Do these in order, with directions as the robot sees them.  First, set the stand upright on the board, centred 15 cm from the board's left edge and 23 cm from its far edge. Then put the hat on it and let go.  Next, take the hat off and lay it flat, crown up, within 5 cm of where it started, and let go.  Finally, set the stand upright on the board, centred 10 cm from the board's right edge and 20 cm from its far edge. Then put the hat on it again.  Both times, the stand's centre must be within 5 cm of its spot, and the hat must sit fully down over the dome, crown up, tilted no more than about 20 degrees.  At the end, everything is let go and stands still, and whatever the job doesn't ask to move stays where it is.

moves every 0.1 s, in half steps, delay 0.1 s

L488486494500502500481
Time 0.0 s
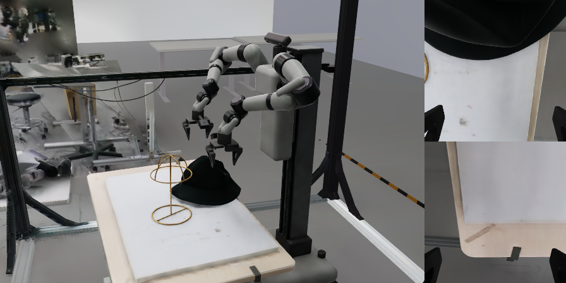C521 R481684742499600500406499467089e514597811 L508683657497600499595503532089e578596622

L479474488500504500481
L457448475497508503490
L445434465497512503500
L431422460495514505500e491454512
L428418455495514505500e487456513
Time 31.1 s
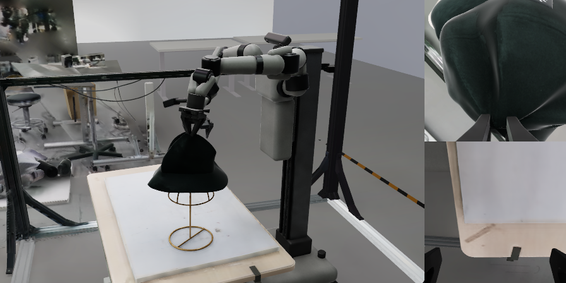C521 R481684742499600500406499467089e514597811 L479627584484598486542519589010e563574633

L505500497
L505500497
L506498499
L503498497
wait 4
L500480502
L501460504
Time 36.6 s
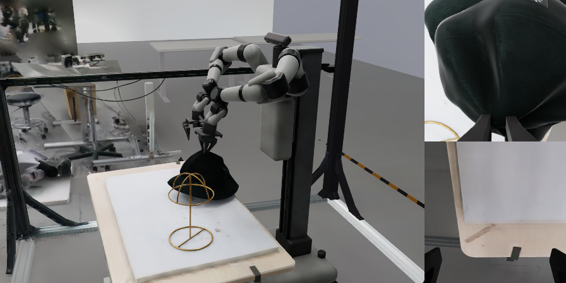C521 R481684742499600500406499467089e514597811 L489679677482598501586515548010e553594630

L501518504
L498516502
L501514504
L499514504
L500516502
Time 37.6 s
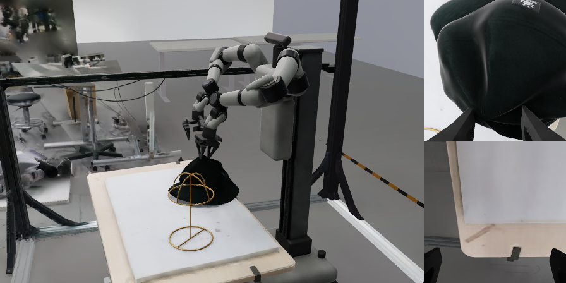C521 R481684742499600500406499467089e514597811 L489683677482598501586515548044e552597631

L502504500
L502504500
hold
hold
hold
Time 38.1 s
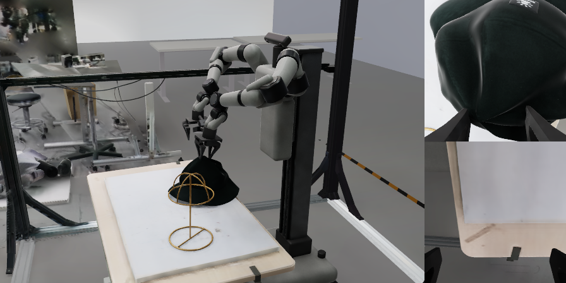C521 R481684742499600500406499467089e514597811 L489683677482598501586515548044e553595630

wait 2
L502484502
L506466501
L508434492500502500518
L509412477498502500518
L497424453497504503511
L494446440494506501500
L497464433494506499500
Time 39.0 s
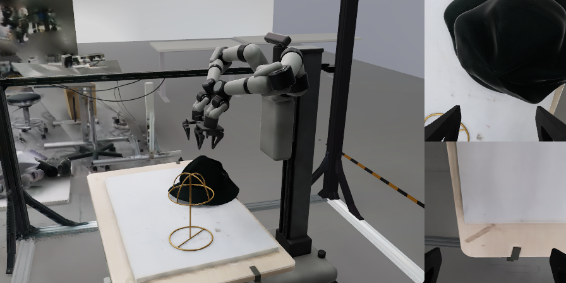C521 R481684742499600500406499467089e514597811 L491669671482598500588516544061e560585630

L494468430494506499500
L491470426494506499500
L493472426494506499500
L494472428494506499500
L496472427494506499500
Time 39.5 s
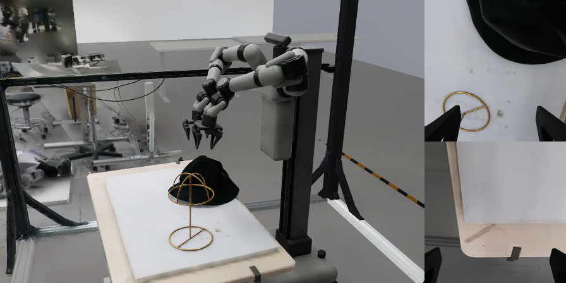C521 R481684742499600500406499467089e514597811 L489664655482598497591518538062e570577631

L496472429495506497500
L496474427495506497500
L494474428494508499500
L496474429494506499500
L496474429493506497500
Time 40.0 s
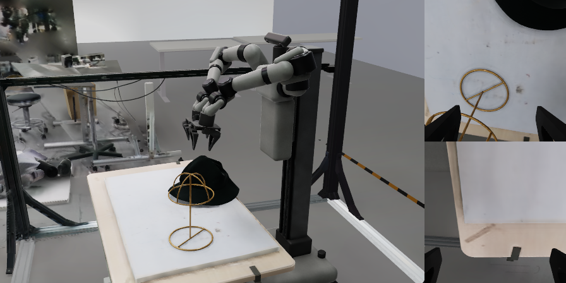C521 R481684742499600500406499467089e514597811 L486658635482598493593519530062e577574631

L494472430495506497500
L493470432496506499500
L490468430494506501500
L492472430494506499500
L494474430496506499500
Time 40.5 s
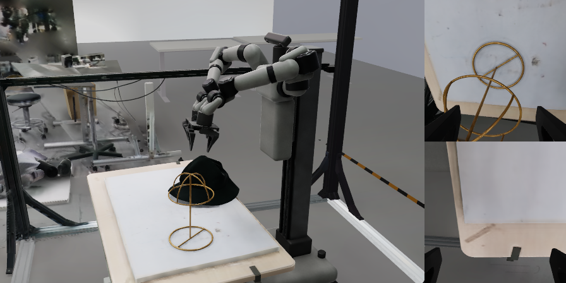C521 R481684742499600500406499467089e514597811 L485652619482598489595520524062e579574631

L495474431496506499500
L495474431495506497500
L494476438495506497500
L495484460
L498490472498504498500
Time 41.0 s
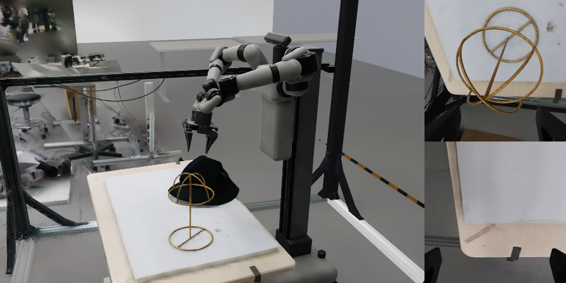C521 R481684742499600500406499467089e514597811 L483647601482597486596521519062e578575630

L494488475498506498500
L495484470
L497486478498504498500
L496490484
L495492489e498510492
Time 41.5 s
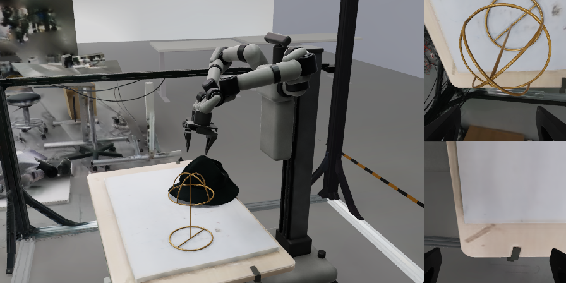C521 R481684742499600500406499467089e514597811 L483645595482597484597521515062e577576630

L496492491e499508494
L501498494500502498500
L503498493
L501496487
L500496490500502498500
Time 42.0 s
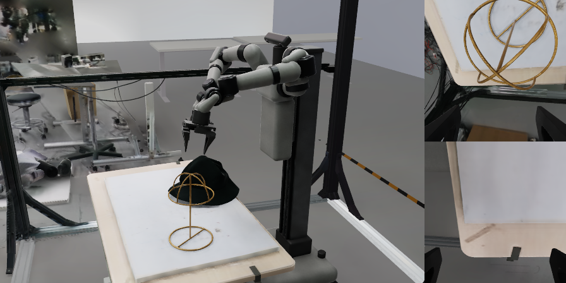C521 R481684742499600500406499467089e514597811 L482644592481597484597521513062e576577629

L499494494
L498494500
L498494502
L498494502
L498496502
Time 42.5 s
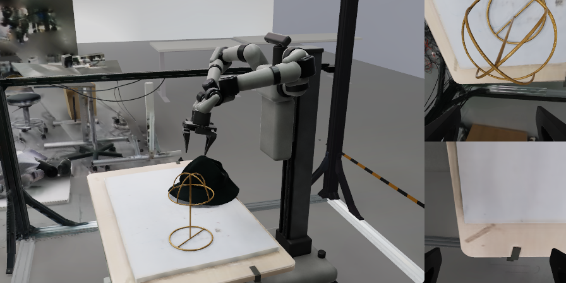C521 R481684742499600500406499467089e514597811 L482643591482597484597520513062e576577629

hold
hold
L496512501
L493528497
L487556497
L484572493
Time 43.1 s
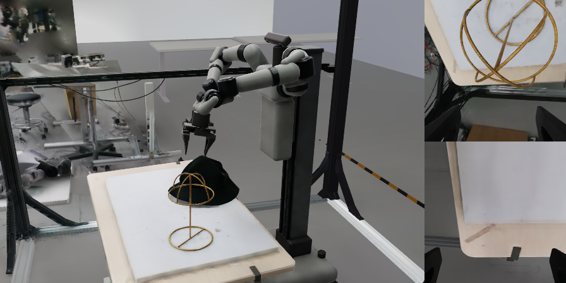C521 R481684742499600500406499467089e514597811 L481648591482597484597520512062e574579628

L489554496
L490552492
L489556486
L491558488
L492550494
